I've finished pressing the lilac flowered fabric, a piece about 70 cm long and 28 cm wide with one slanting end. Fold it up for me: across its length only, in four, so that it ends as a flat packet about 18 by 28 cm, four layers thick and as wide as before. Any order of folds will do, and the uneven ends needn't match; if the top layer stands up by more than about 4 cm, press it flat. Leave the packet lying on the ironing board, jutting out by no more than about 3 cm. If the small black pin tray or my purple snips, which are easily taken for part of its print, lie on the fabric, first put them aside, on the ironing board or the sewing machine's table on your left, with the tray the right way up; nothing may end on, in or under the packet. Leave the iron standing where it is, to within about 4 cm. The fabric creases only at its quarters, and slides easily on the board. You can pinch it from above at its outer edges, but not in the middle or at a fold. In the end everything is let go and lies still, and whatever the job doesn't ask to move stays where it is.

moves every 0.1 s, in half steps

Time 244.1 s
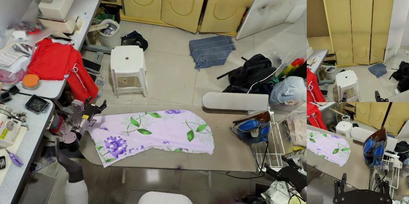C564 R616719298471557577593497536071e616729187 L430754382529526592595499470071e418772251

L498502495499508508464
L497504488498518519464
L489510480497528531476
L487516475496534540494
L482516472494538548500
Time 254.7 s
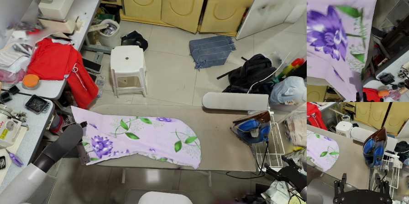C564 R616719298471557577593497536071e616729187 L403768352476587544408493461009e381703255

L447394527510510511492
L456386526512510507492
L486382522513514506492
L513382519515516505492
L549394517514520502492
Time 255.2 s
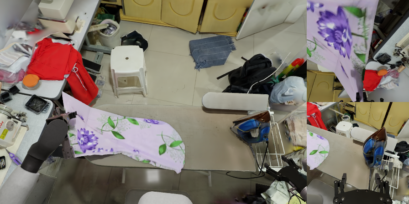C564 R616719298471557577593497536071e616729187 L399742357477581554404491473009e381702252

L573406513513522501492
L575432509511524500492
L569452507509524500492
L568464504507522499492
L542474503504514500492
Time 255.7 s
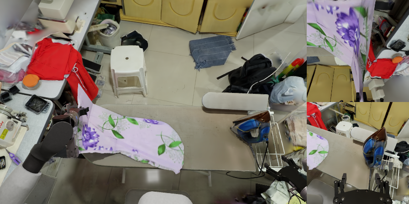C564 R616719298471557577593497536071e616729187 L417730358489578562401492492009e382698255

L545482502500514500492
L562486503498520499492
L572484506500524500492
L570494505496524500492
L573502504492524499492
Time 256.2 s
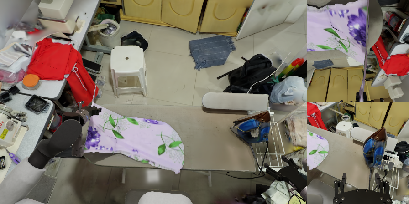C564 R616719298471557577593497536071e616729187 L433730359501581559401493511009e384693260

L568502504492522499492
L566506505490520498492
L570510505486518496492
L570512505484518497492
L570506505486514496492
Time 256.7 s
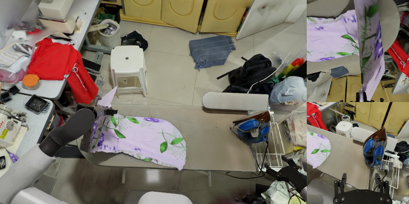C564 R616719298471557577593497536071e616729187 L451733359513587547404499529009e391688270

L570502505488510493492
L572500506488510493492
L543498506493506497492
L546498505495504498492
L561502505493504495492
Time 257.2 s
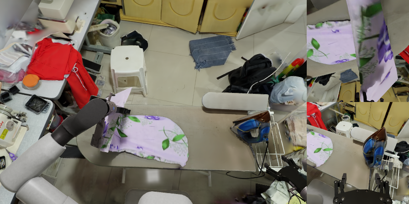C564 R616719298471557577593497536071e616729187 L466734359520591537406506535009e398683279

L573506504491504496492
L544502504495502498492
L543502506498502499492
L558506506497502497492
L574510502495502498492
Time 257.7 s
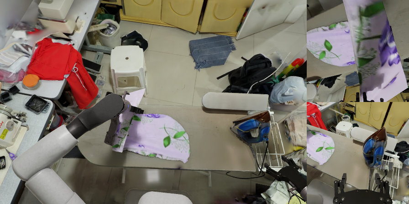C564 R616719298471557577593497536071e616729187 L481737360523592531408511537009e407680286

L545504502
L541510505498502499492
L554520506
L571526503497502497492
L545514502
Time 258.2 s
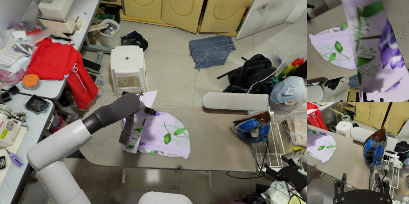C564 R616719298471557577593497536071e616729187 L494742360525593528408513537009e416680293

L540520503496502498492
L550530505496500498492
L565538502495502498492
L539522502
L536526503
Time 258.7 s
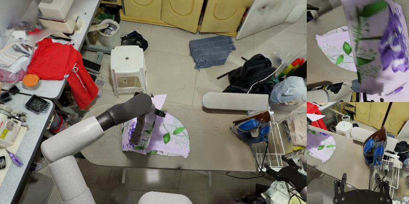C564 R616719298471557577593497536071e616729187 L505750361526593525409515538009e424682299

L544538504498500499492
L555550498
L534530502
L528534501497500501492
L534544506
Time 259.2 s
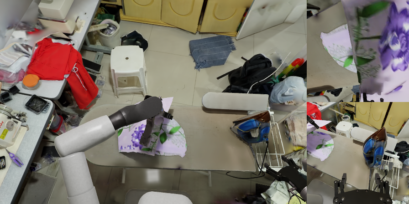C564 R616719298471557577593497536071e616729187 L515760361526594523409516538009e432687303

L543558502496500498492
L529536500
L522538501499500502492
L526550505
L529560500497500501492
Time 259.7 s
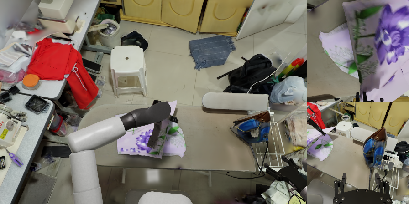C564 R616719298471557577593497536071e616729187 L522773361525595521409516538009e439693307

L520540500
L512532503499500502492e516530507
L509530504500500504492e516528507
L509530500500500504492
L508522501
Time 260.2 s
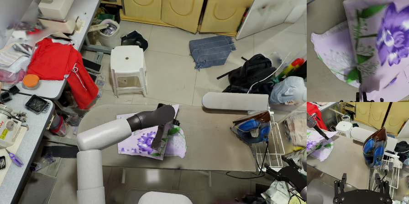C564 R616719298471557577593497536071e616729187 L524782361522595520408513538009e444699309

L505518502501500503492
L505514502
L505510502
L505510504501498503492
L505510504
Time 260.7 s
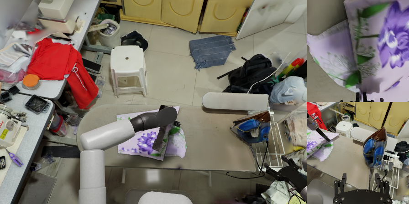C564 R616719298471557577593497536071e616729187 L525786361520596520408511538009e447702309

L505510502
L501506503502500501523
L501500503502500501523
L503496503500500500519e497510501
L503496503500500500505e497510501
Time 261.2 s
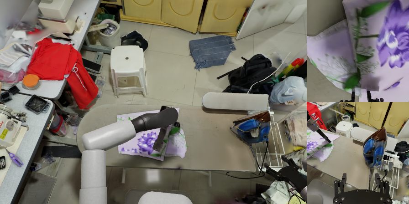C564 R616719298471557577593497536071e616729187 L525788361518596520408510538031e448703309

L504496502
L501494503
L501494503
hold
hold
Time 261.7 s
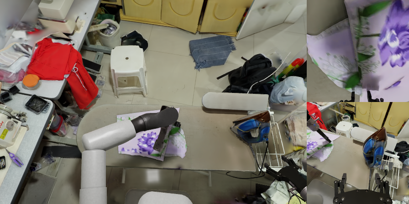C564 R616719298471557577593497536071e616729187 L526787361519596521408510538031e448703309

hold
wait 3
L504480495501496498500
L509458489501492498500
L530454467501476498500
L546462450500460496500
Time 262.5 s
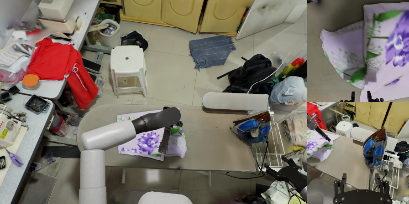C564 R616719298471557577593497536071e616729187 L529781357517596523403511523031e448700309

L560482433500456496500
L561496431500452496500
L551504439499464497500
L538504453498476499500
L519502476498488499500
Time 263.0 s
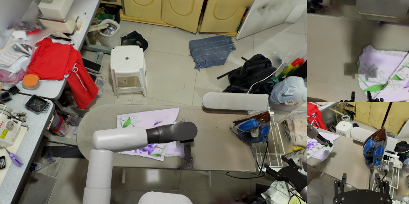C564 R616719298471557577593497536071e616729187 L540780345510596528401514490031e457700309

L509502489e510488498
Le503486497
hold
hold
L503500497
hold
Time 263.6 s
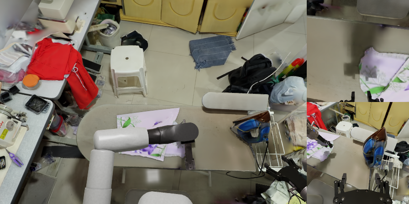C564 R616719298471557577593497536071e616729187 L540780344511596527402514489031e458699309

hold
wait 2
L500518500500498500500
L502534501
L500540500500498500500
L500532500
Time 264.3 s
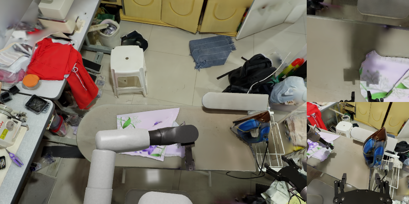C564 R616719298471557577593497536071e616729187 L541785344511595528402514488031e459701309

L498528499
L498526499e509502500
L500526500e509502500
L498518504
L499514502
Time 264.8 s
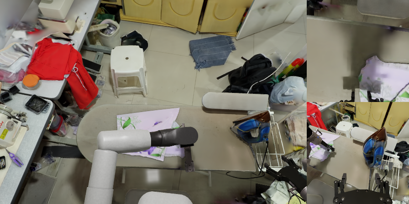C564 R616719298471557577593497536071e616729187 L541791344511595528402514488031e460703309

L497510501
L498510499500498500486
L498512499499498502486
L499512497499500502473
L499514497497500501480
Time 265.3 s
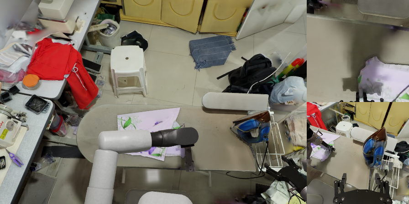C564 R616719298471557577593497536071e616729187 L541792344510595528402514487009e461703309

L496512498497500501491
L496508498500500500491
L496508498500500500491
L497506497
L496504498
